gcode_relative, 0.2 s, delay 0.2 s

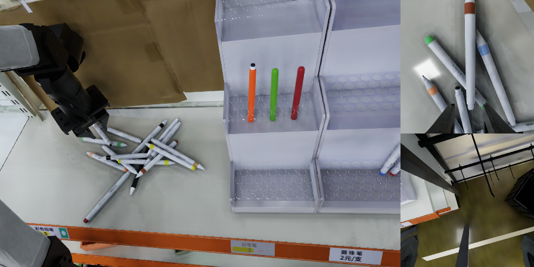R 275 -353 302, 45 1 -89, -1 -100 -2, 90. L 292 448 53, 4 7 -100, 87 -48 0, 23. Camera 57 6 550, 47 35 -81, 37 -91 -18

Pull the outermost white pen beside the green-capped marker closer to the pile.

T2 G91 G1 X0.4 Y0.4 Z-9.5 A-0.1 B0.1 C0.1 S23.5
